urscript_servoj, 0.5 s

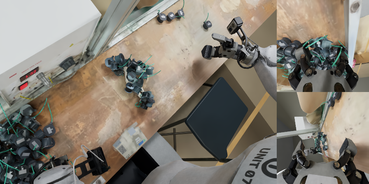R joints -121 -61 130 -83 24 -14 65, 256 -465 120, 80 46 -38, -30 -23 -93, 120. L joints 13 -38 30 -111 58 -29 -41, 232 213 41, -7 -9 -99, -94 34 4, 87. Camera 358 199 764, -10 -43 -90, -61 -68 40
servoj([-2.1137, -1.0691, 2.2678, -1.4447, 0.4185, -0.2511, 1.1342]) # right
rq_move(0) # right
servoj([0.2291, -0.6702, 0.5264, -1.9382, 1.0104, -0.5043, -0.7115]) # left
rq_move(69) # left

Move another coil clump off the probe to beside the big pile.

servoj([0.1347, -0.5924, 0.5029, -2.0582, 0.9163, -0.5646, -0.7923]) # left
